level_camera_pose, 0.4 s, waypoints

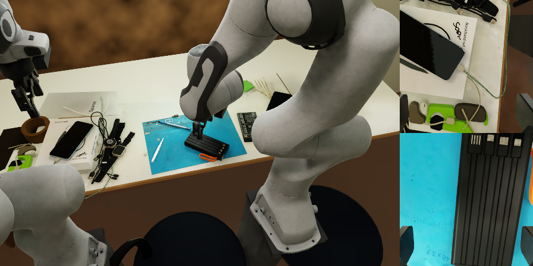R 18 771 671, 4 100 2, -39 4 -92, 85. L -437 546 561, -1 100 -5, 25 -5 -97, 85. Camera 849, 0 76 64, 100 0 0
R505693418504600502461504408085 L391636390499600495525495403085

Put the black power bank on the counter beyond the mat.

R503696414500600500456500410085
